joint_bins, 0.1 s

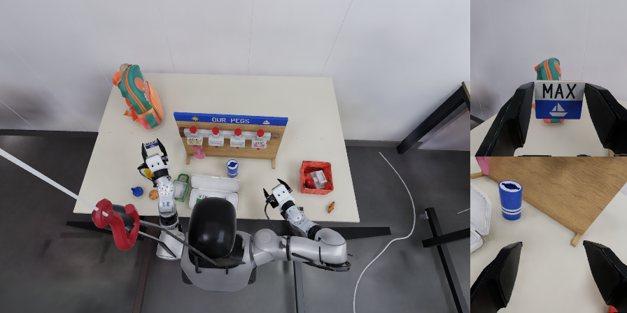R joints -81 -114 126 -36 57 -32 -12, 255 -183 129, 82 44 -36, 54 -81 22, 60. L joints -28 14 17 -42 -7 47 20, 346 271 258, 88 41 23, 42 -91 0, 47. Camera -107 -45 1069, 46 1 -89, 4 -100 1

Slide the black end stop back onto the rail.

129 125 125 139 126 129 149 190 128 128 128 128 128 128 128 7
